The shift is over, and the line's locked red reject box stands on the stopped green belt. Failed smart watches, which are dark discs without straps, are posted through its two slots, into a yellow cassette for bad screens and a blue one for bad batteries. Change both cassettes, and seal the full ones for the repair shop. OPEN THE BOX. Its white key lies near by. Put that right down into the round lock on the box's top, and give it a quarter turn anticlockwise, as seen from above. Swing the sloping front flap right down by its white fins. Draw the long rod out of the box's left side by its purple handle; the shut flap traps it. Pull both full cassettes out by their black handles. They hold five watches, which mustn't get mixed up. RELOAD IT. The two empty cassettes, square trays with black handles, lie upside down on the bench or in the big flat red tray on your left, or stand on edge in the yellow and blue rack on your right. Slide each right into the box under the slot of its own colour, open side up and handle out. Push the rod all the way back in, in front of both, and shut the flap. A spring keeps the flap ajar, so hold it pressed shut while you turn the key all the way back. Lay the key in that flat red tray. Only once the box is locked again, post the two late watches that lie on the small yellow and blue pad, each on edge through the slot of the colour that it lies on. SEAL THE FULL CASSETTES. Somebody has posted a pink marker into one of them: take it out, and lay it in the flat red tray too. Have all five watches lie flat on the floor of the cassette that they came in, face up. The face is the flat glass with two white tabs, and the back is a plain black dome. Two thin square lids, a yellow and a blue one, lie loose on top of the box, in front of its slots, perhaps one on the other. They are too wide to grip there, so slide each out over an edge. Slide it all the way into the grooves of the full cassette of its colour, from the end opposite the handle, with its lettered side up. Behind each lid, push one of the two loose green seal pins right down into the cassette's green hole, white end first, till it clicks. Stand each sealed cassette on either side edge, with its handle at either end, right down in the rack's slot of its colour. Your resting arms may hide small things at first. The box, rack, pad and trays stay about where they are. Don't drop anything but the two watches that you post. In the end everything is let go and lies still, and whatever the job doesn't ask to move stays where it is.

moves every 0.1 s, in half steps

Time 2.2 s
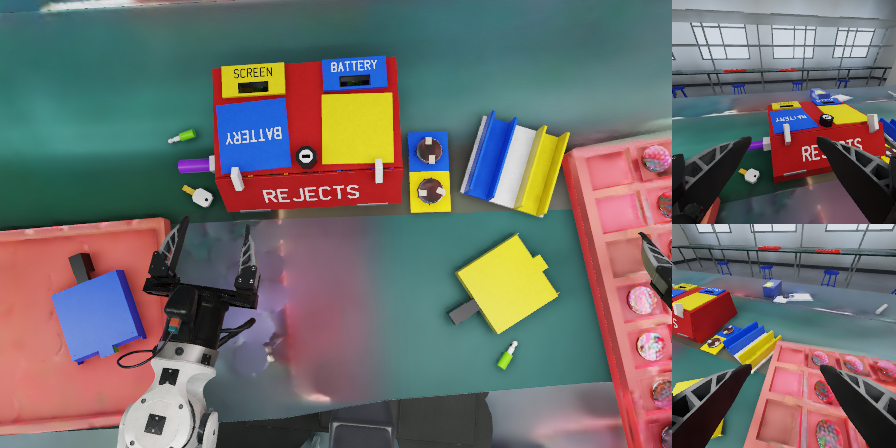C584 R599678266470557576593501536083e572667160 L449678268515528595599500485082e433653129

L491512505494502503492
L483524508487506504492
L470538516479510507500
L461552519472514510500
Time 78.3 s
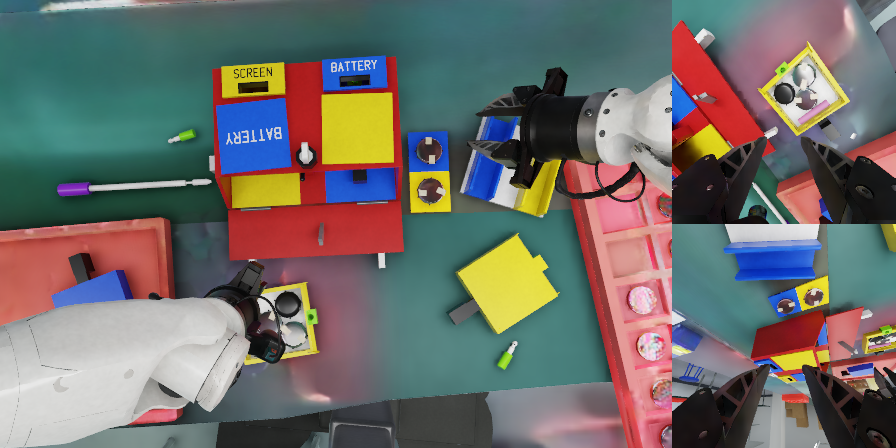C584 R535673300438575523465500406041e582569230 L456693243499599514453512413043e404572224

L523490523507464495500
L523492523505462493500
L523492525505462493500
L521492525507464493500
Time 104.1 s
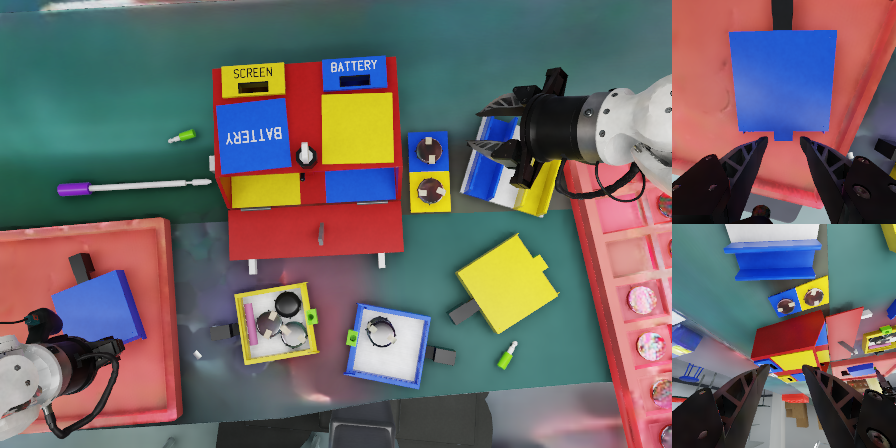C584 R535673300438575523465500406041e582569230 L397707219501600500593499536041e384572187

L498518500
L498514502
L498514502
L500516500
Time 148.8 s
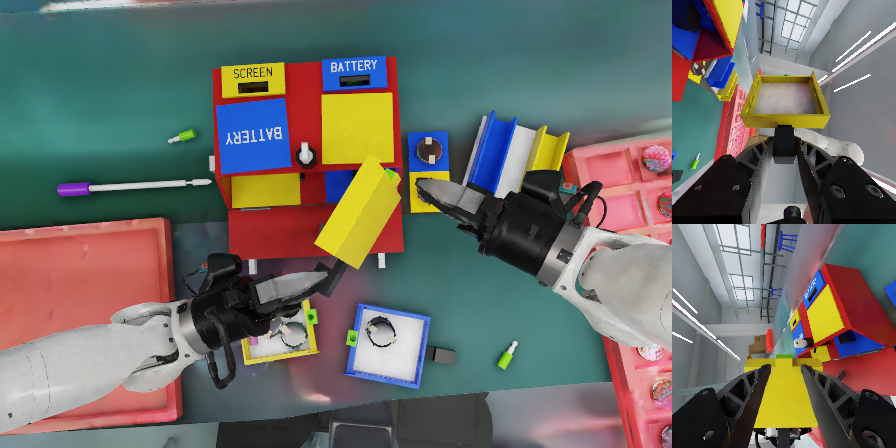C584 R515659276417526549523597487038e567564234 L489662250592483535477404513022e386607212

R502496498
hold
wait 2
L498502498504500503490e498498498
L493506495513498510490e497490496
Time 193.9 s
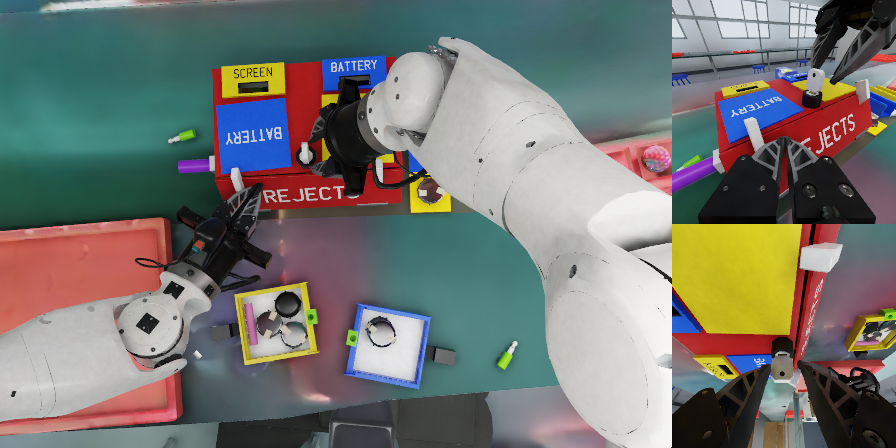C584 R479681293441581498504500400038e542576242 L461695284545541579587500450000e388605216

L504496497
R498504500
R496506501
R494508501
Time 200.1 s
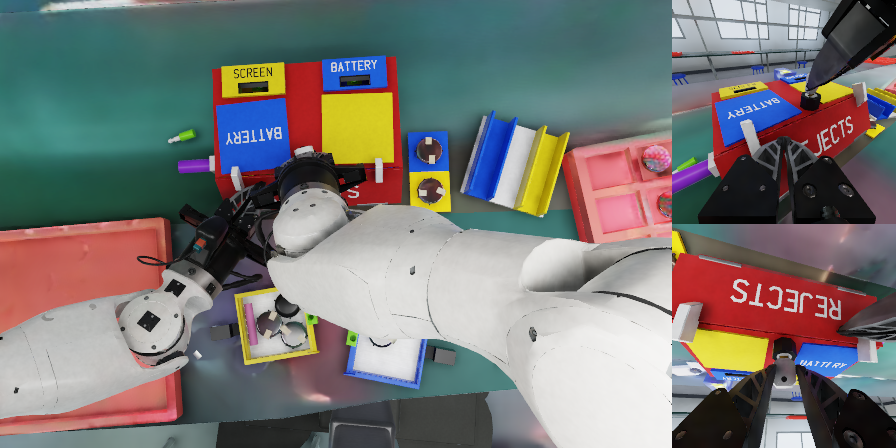C584 R478682294488581558402500480025e536572240 L462695285546540579586499450000e389605217

R496502497498538500490e485532510 L496502503
R496504497500534502490 L496502503
R496504497500530502490 L496502503
R496504497498520500490 L496502503
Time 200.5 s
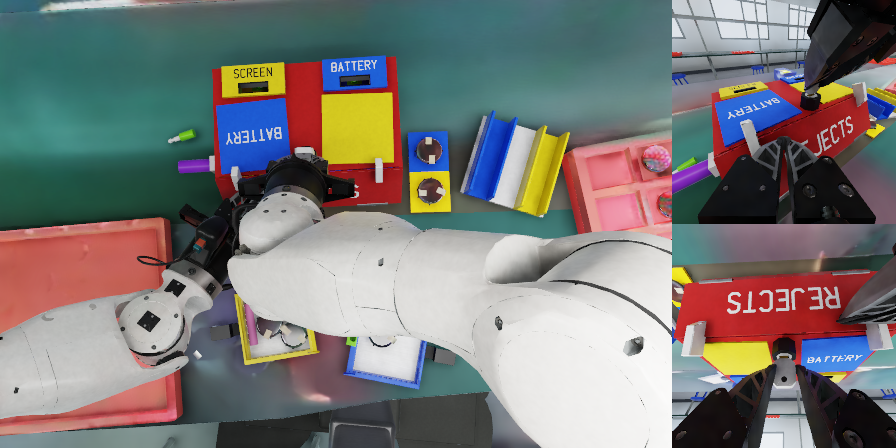C584 R478682294502581559400500503025e533577241 L462695285546540579586499450000e389605217

R496502497498514500490 L496502503
R496502497500500502490 L496502503
R496502497500486502490e521504507 L496502503
R496500499500484500490e525504507 L496502503
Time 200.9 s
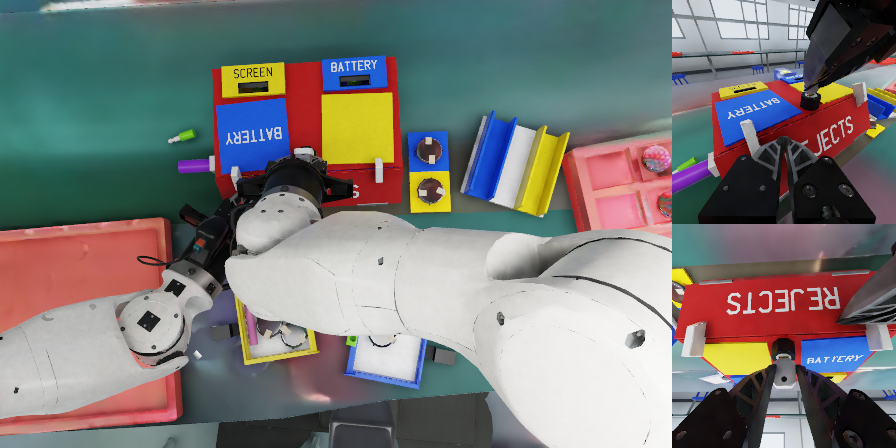C584 R478682294501581559400500501025e534578241 L462695285546540579586499450000e389605217

R496500497500488500490 L496502503
R496500497500494502490 L496502503
L496502503
L496502503
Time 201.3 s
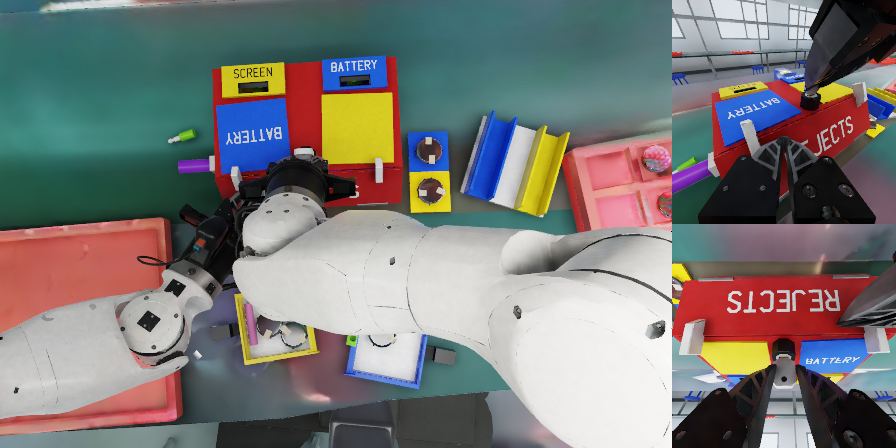C584 R478682294499581559400500498025e536578242 L462695285546540579586499450000e388605216

L496502503
L496502503
L496502503
L496502503
L496502503
L496502503
L496502503
L496502503
L496502503
L496502503
L496490483
L497478461
L477450461
L457426474
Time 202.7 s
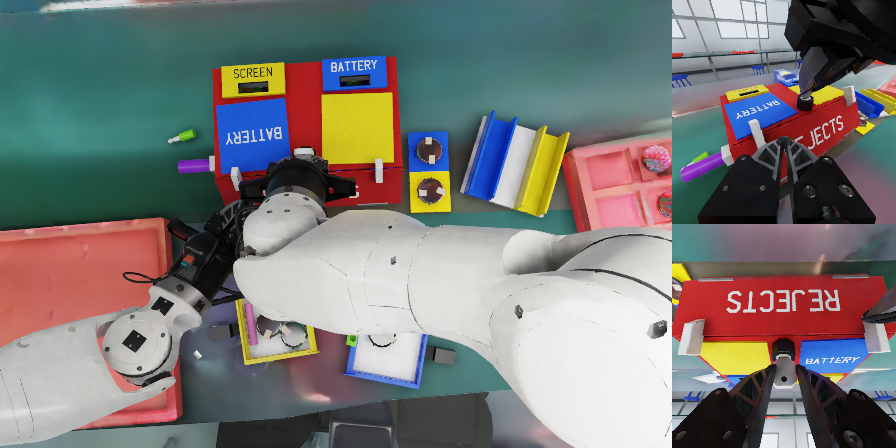C584 R478682294499581559400500498025e536578242 L457688279546541579587500450000e383603205

L444434494
L443454504
L436464510
L458476509
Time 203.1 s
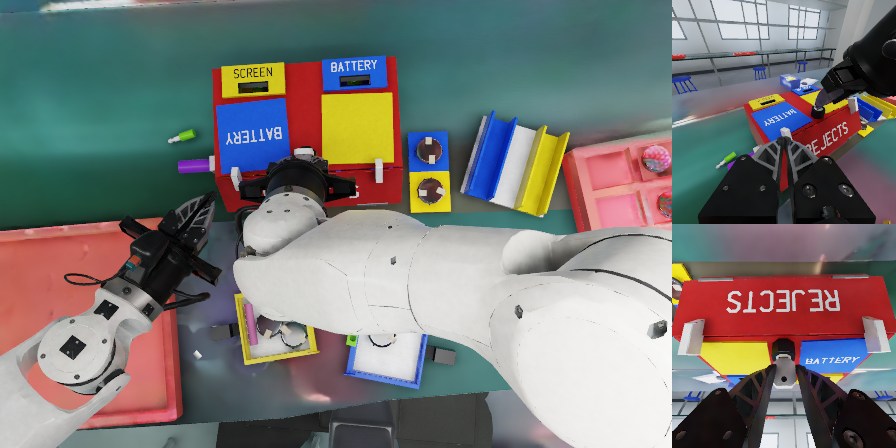C584 R478682294499581559400500498025e536578242 L446680279546541579586499450000e377607178

L454486510
L440490510
L420494511
L449496507
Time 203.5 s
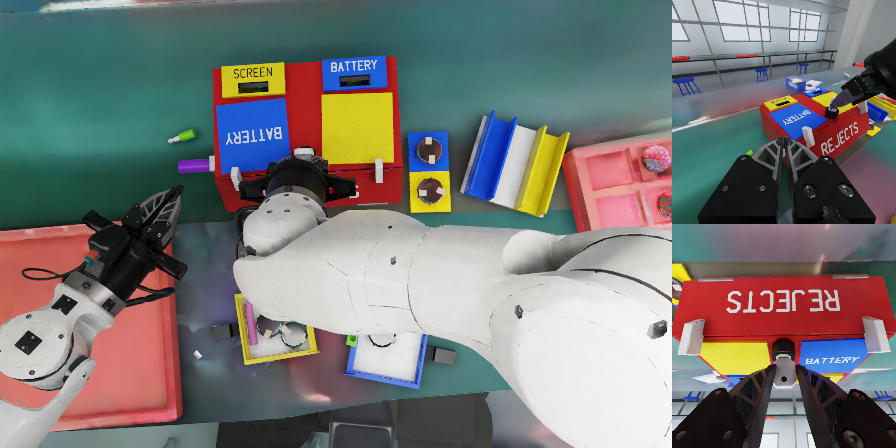C584 R478682294499581559400500498025e536578242 L435677281546540579586500450000e378613166

L451510505
L441518506
L428522508
L451514505
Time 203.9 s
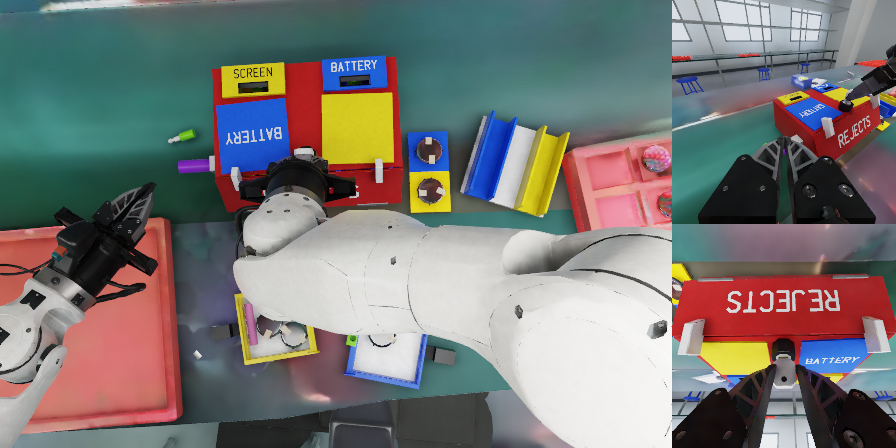C584 R478682294499581559400500498025e536578242 L424680282546540579586500450000e378613165

L463518503
L467522502
L469526502
L475520503
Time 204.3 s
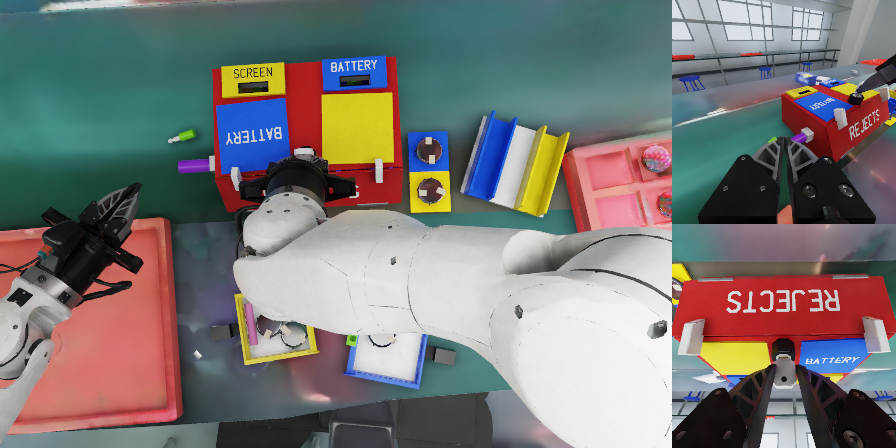C584 R478682294499581559400500498025e536578242 L418684283546540579587500450000e378612167

L482516502e499502506
L488510500e500504502
L490508501
L490512501
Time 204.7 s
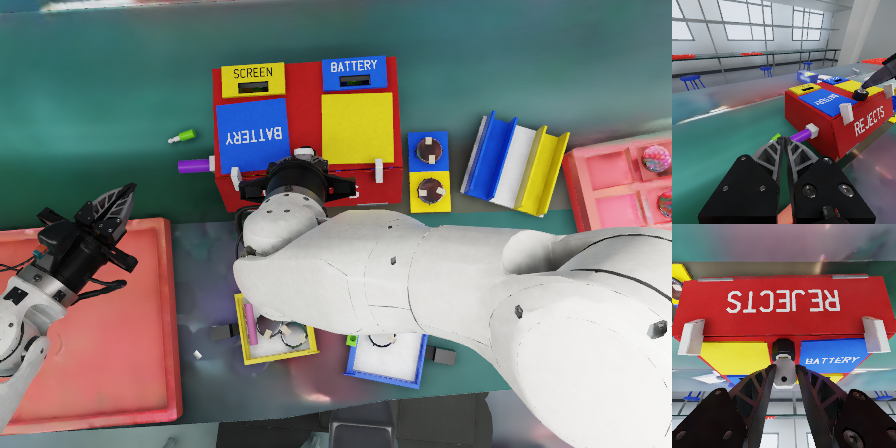C584 R478682294499581559400500498025e536578242 L415686283546540579587500450000e378612169

L492514501
L492512501
L492510501
L494506499
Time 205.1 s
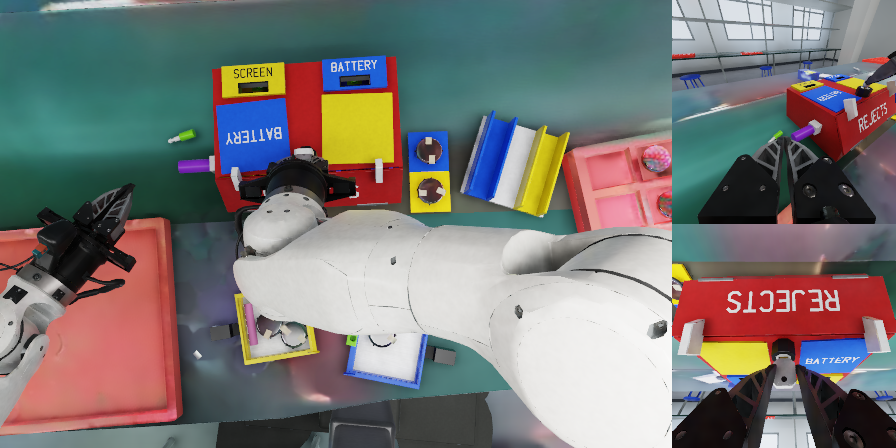C584 R478682294499581559400500498025e536578242 L414688283546540579587500450000e377611171

hold
hold
hold
R500488500
R500476500
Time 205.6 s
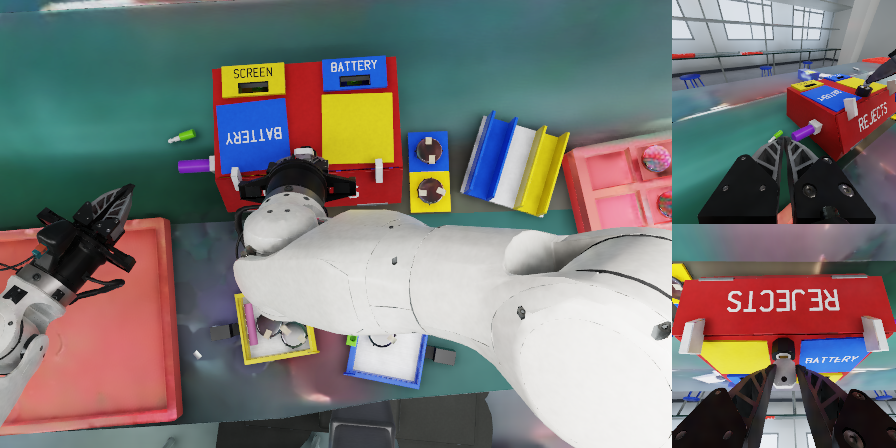C584 R478681294498581559400499498025e536577242 L414688283546540579587500450000e377611171

R500474500
R500476502
R500476502
R500470502
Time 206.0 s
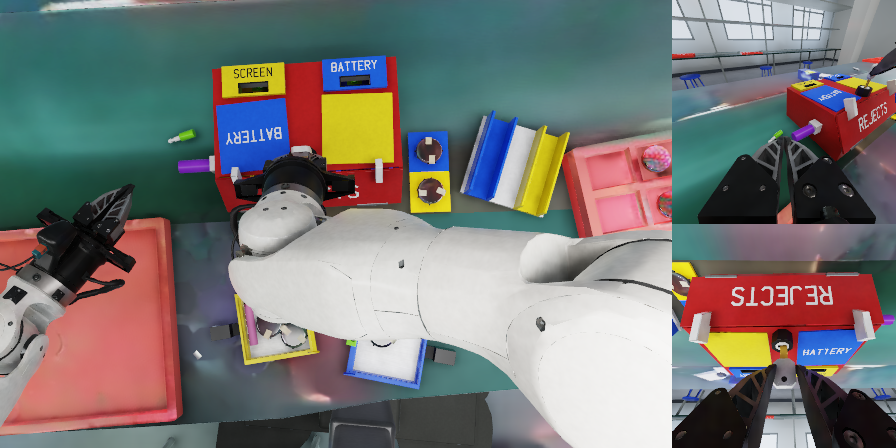C584 R477677293497581558400499497025e537574241 L414688283546540579587500450000e377611171

R502468502
R511478506
R511482506
R512482504
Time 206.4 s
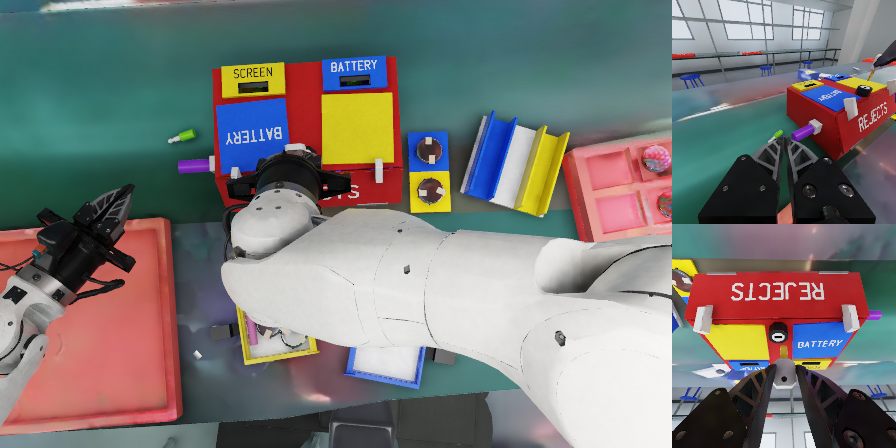C584 R476672293496581559400498496025e538572240 L414688283546540579587500450000e377611171

R511488506
R511496506
R511500506
R511500506
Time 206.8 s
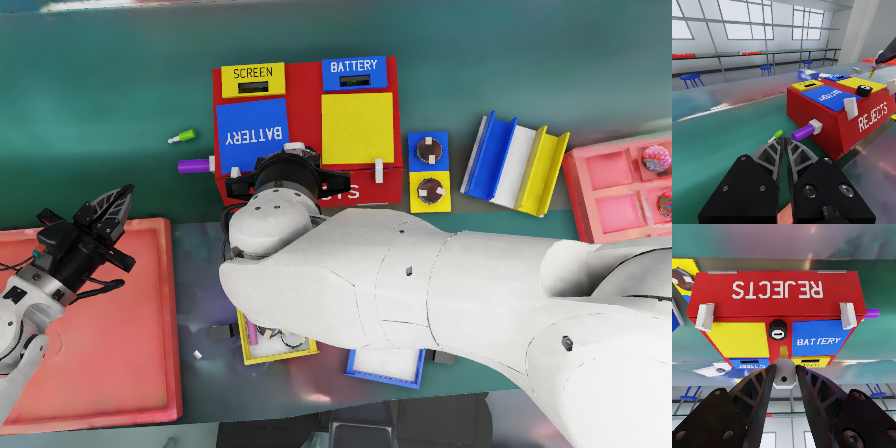C584 R476671293497581559400498497025e539571240 L414688283546540579587500450000e377611171

R511500506
R510500503
R506500503
R504500503
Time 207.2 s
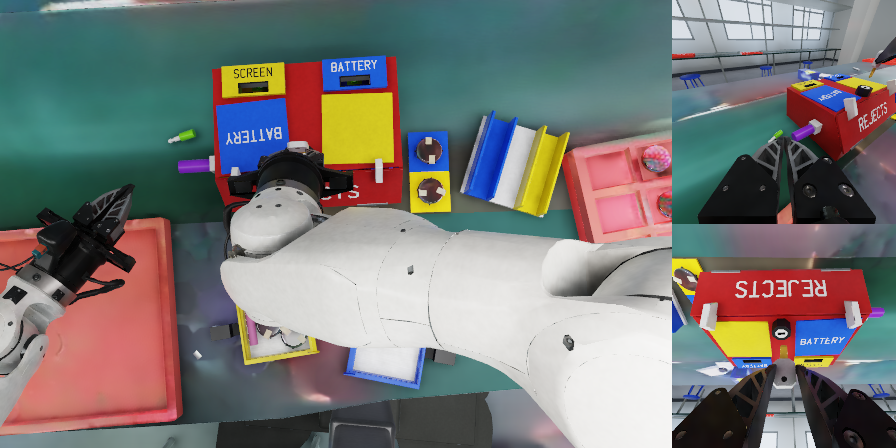C584 R478671293498581559400499498025e539571240 L414688283546540579587500450000e377611171

hold
hold
R495508491496500501490e500504502
R478532467487500510490e501516508
R453566433473500521490e500534514
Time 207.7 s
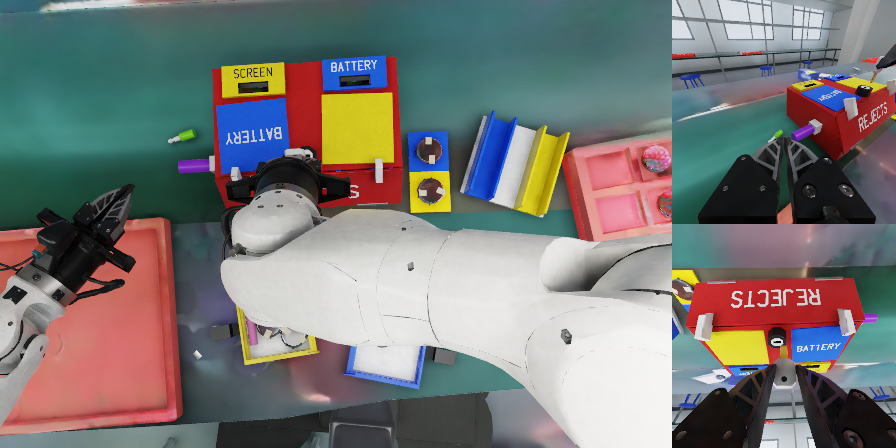C584 R475676289494584553400494498025e539574241 L414688283546540579587500450000e377611171

R431590396460502531490e499552520
R413600365448506539490e501570524
R397594339441512547490e501584524
R387580323434520552490e501596520
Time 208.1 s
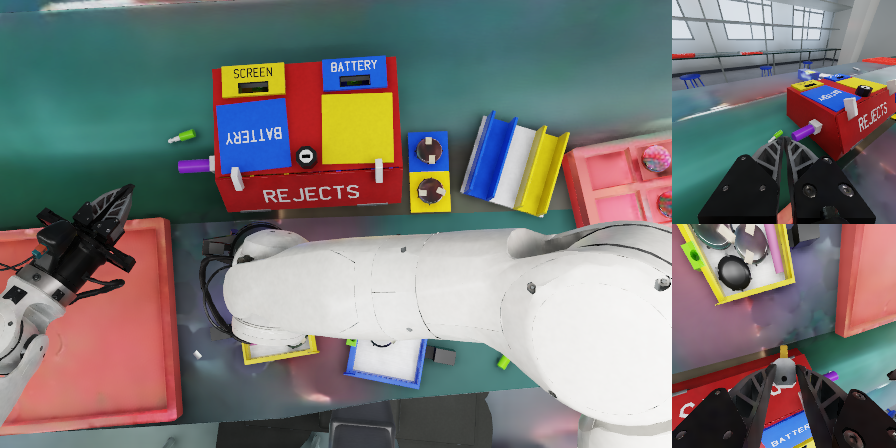C584 R456694261469593521407466513025e539588245 L414688283546540579587500450000e377611171

R381558318432526555490e502606514
R384534327430534553490e501612506
R388514340429542549490e500616498
R399500363432548541490e500616488
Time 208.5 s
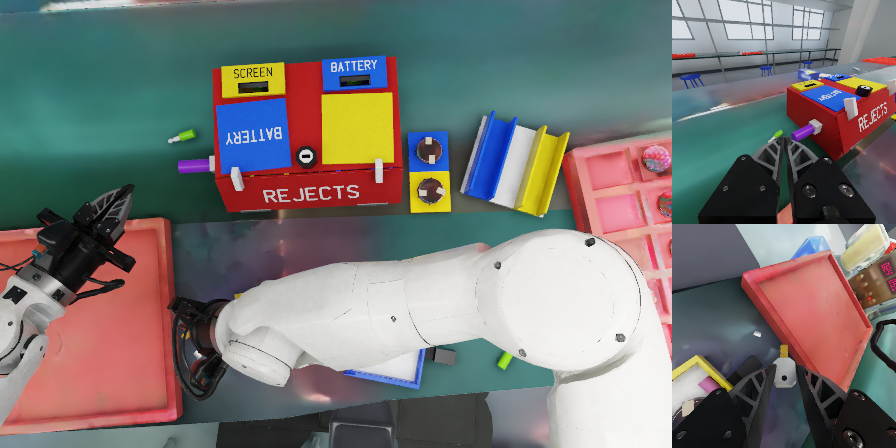C584 R433700229437577491433452557025e539609246 L414688283546540579587500450000e377611171

R413494385435552534490e501614480
R429494410438554526490e500608472
R447498428443552519490e501598466
R463504443448548511490e501588464
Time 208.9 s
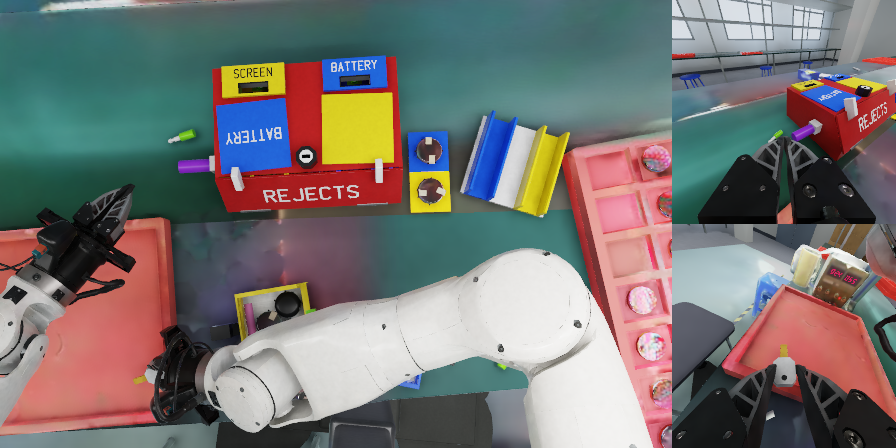C584 R419699212421561490470476592025e539629240 L414688283546540579587500450000e377611171

R476510452455542504490e501574464
R485512462464534501490e500560468
R492510471474524499490e500542474
R496506483486514498490e500526484
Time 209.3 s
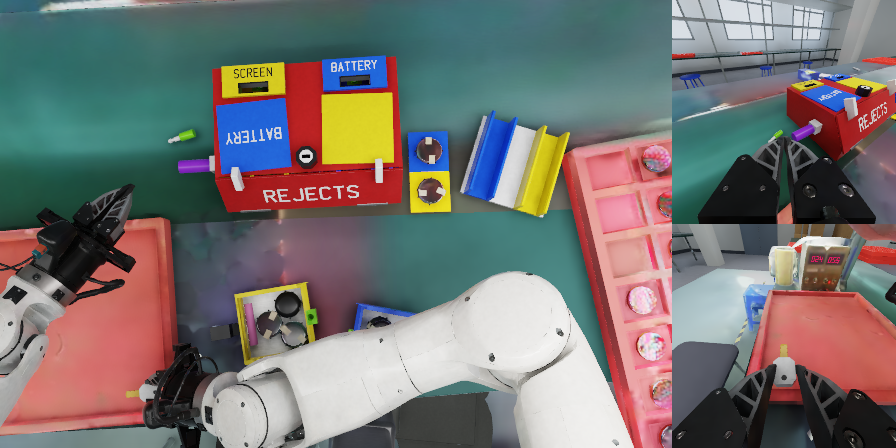C584 R417701206419559494491498600025e539640235 L414688283546540579587500450000e377611171

R497500492494504501490e501510492
R499498496
hold
hold
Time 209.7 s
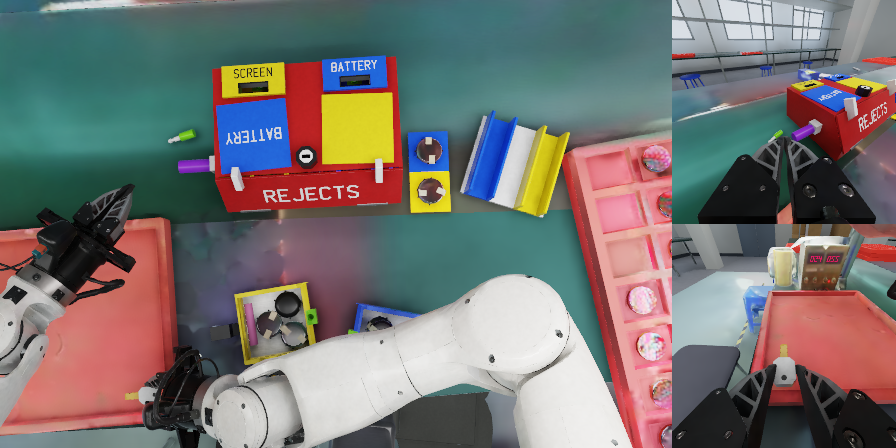C584 R417701205419558494492500600025e539641234 L414688283546540579587500450000e377611171

hold
R490506499
R480512499
R476516497
R480516497
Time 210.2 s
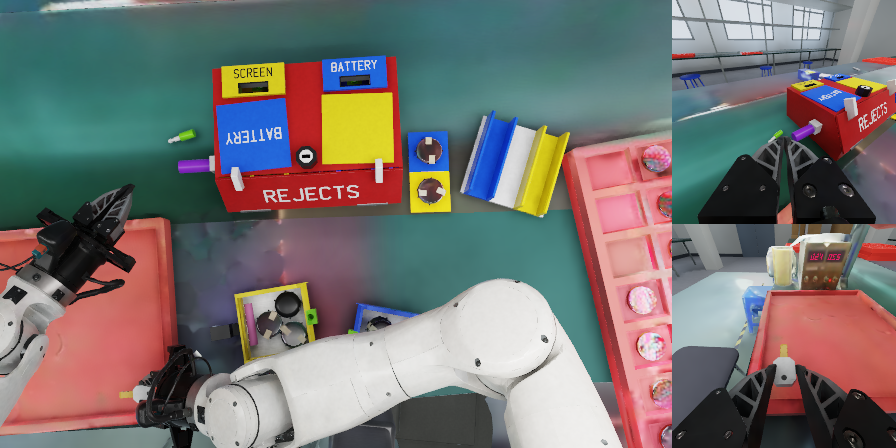C584 R413704205419558494492500600025e536642233 L414688283546540579587500450000e377611171

R484516498
R486516498
R488516496
R488514496
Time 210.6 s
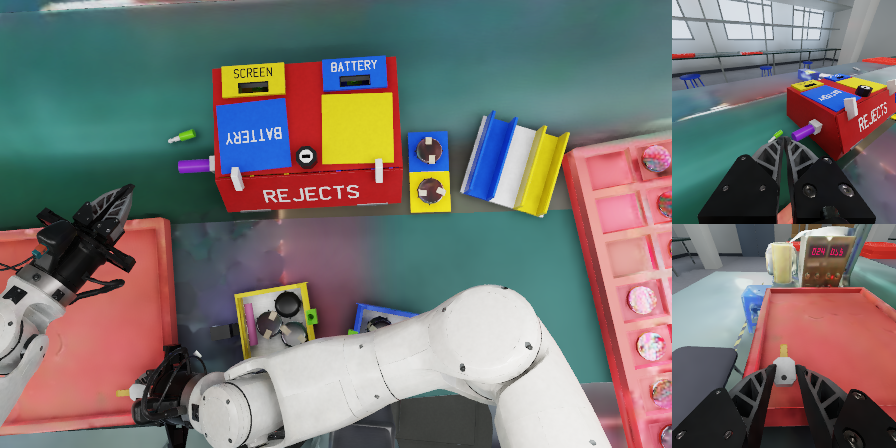C584 R411707205419558494492500600025e533643231 L414688283546540579587500450000e377611171

R488512496
R490510499
R492510497
R492508497
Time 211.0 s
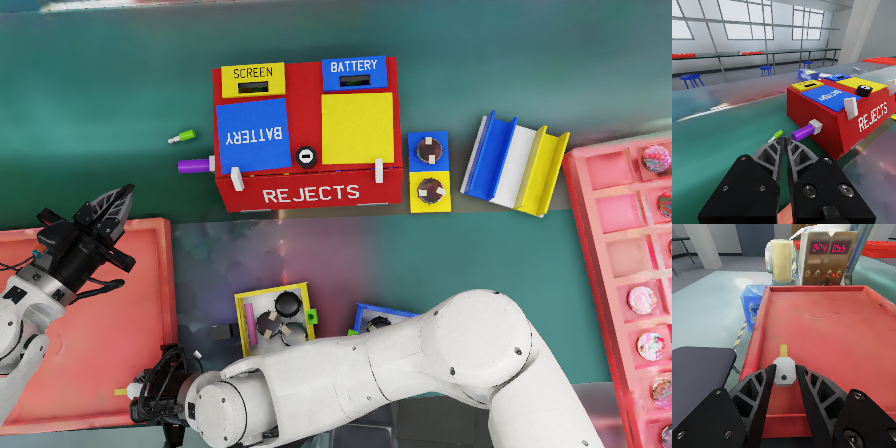C584 R409709205419558494492500600025e531644230 L414688283546540579587500450000e377611171

R492508497
R492508497e498512488
R494508497e498514488
R496504497
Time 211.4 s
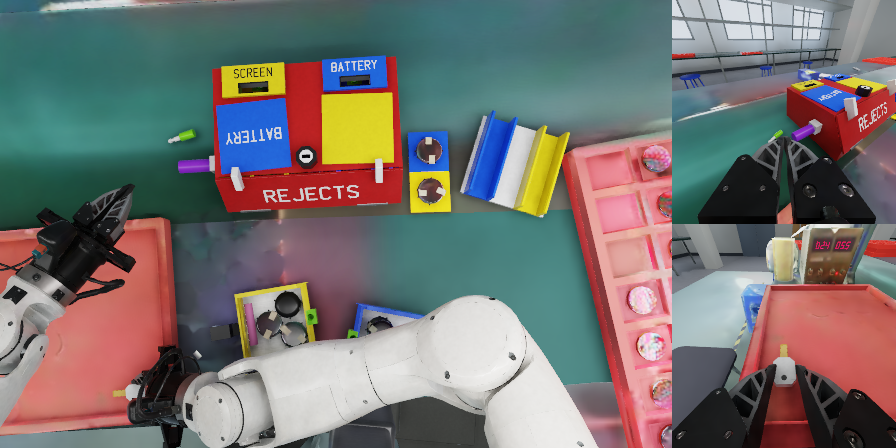C584 R408710204419558493492500600025e531646228 L414688283546540579587500450000e377611171

R498506502
R498508500
R498508498
R500510498
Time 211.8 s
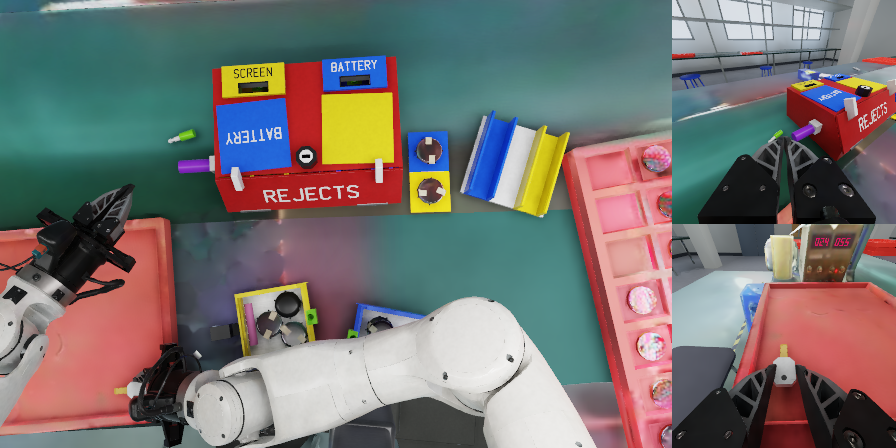C584 R407712205419558494492500600025e530647228 L414688283546540579587500450000e377611171

R500510498
R500510498
R498506498e501512490
R498504498e501512490
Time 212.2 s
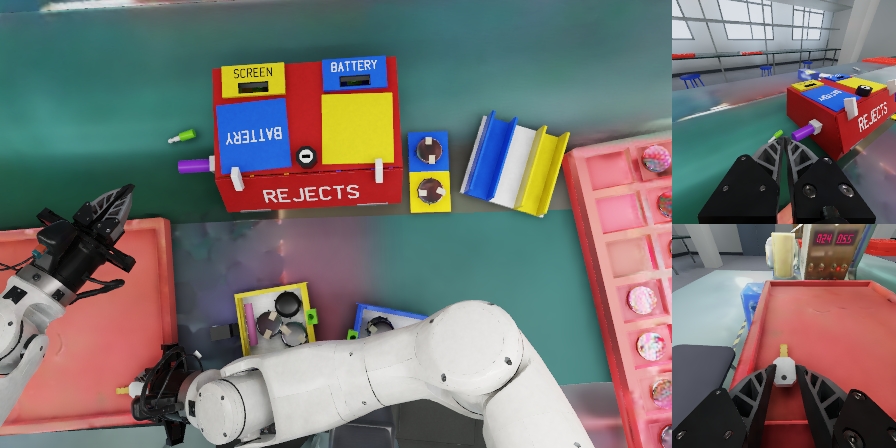C584 R407713205419558493492500600025e531648227 L414688283546540579587500450000e377611171

hold
hold
hold
hold
R500500500500500500514
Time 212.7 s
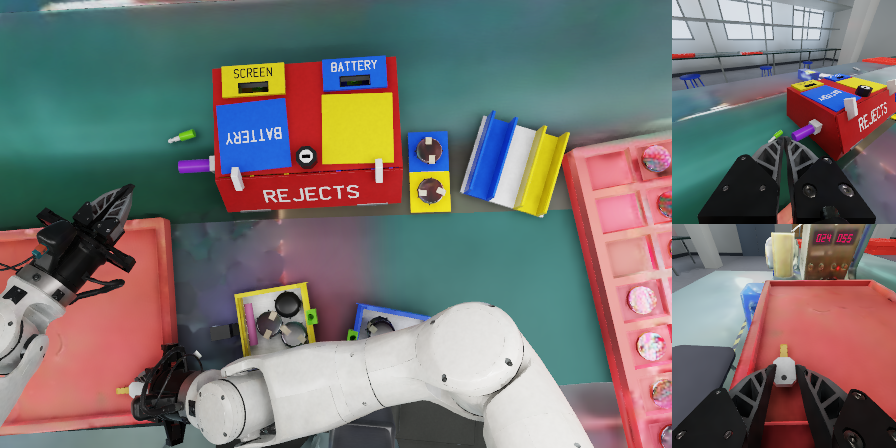C584 R407713205419558493492500600026e531648226 L414688283546540579587500450000e377611171

R500500500500500500513
R500500500500500500510
hold
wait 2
R504488501
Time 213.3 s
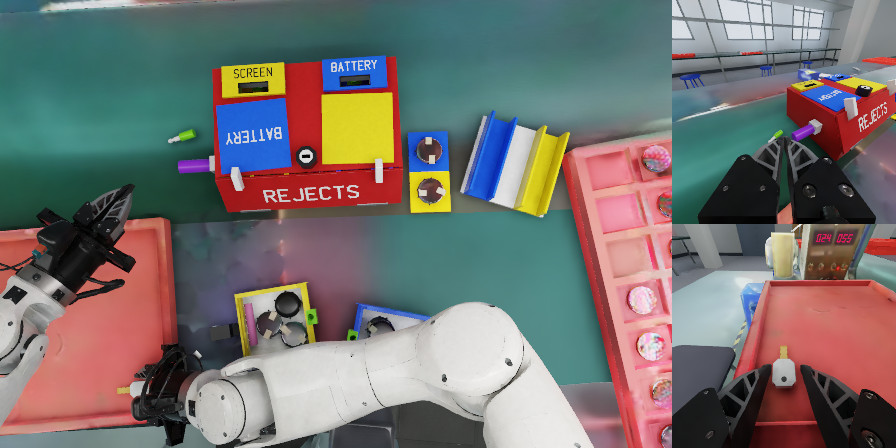C584 R408713204419558493492500600037e531648227 L414688283546540579587500450000e377611171

R508476501
R508470501
R508472501
R508472501
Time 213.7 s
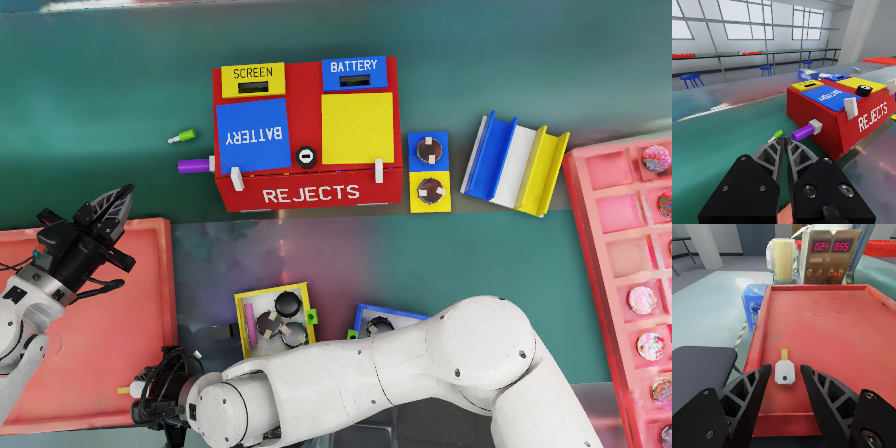C584 R409708204419558493492500600037e533647228 L414688283546540579587500450000e377611171

R508470501
R506478503
R502488502
hold
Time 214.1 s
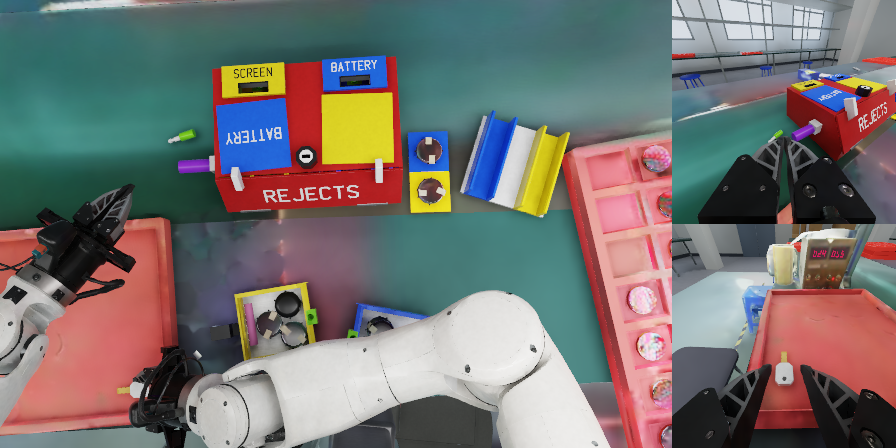C584 R410705205419558493492500600037e535646230 L414688283546540579587500450000e377611171

hold
hold
R503500504e504498503
R516506518498500500500e517496506
R533510537494500499500e535492513
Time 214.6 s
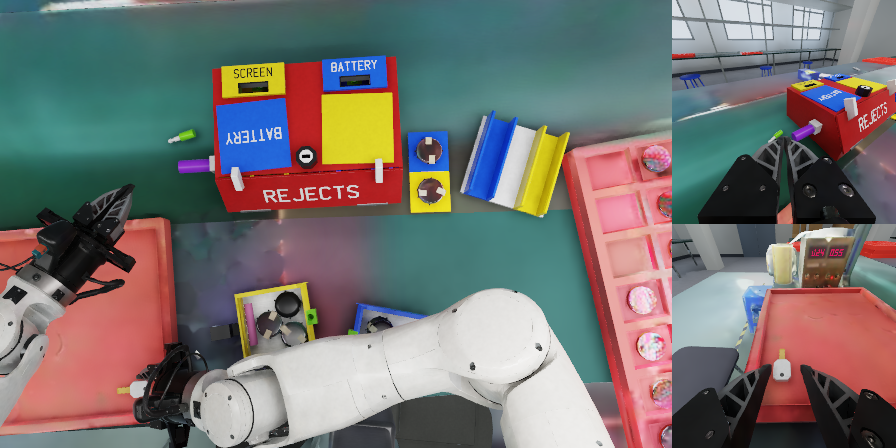C584 R413706207419558492492502600037e538645231 L414688283546540579587500450000e377611171

R551512557492498501500e554484519
R565508571490498503500e567478523
R581502586490498503500e582472523
R594490593491496505500e592464521
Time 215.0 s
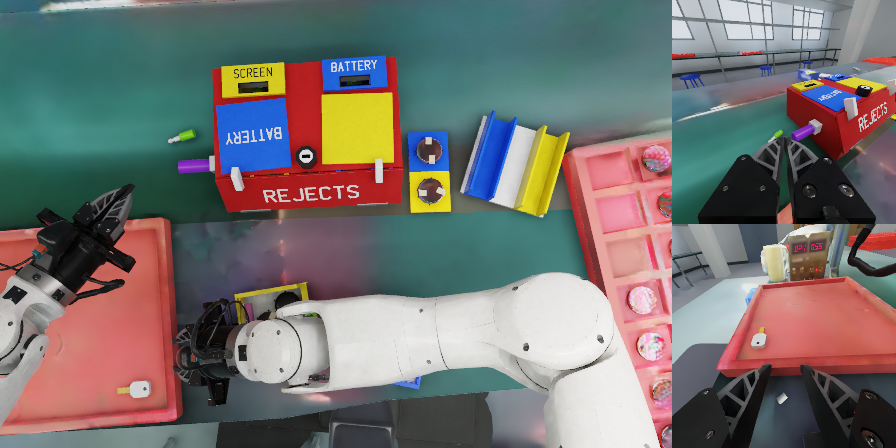C584 R427707221418556485489510599037e552641234 L414688283546540579587500450000e377611171

R606476599493496507500e599456515
R616462600495494509500e602450508
R622450597496494512500e603446498
R627440590498494512500e601444487
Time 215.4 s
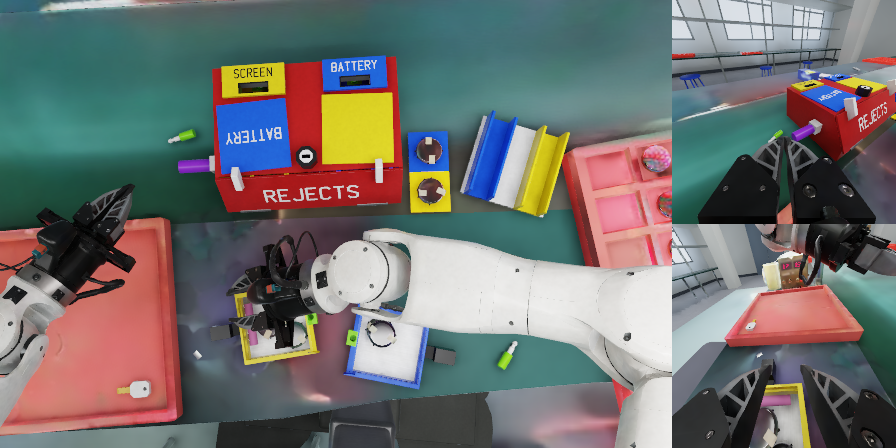C584 R452699240415549478483514598037e573631235 L414688283546540579587500450000e377611171

R631432576501492510500e596444479
R629426564505490511500e591444472
R624426553507490511500e581448467
R614430540509492509500e570454463
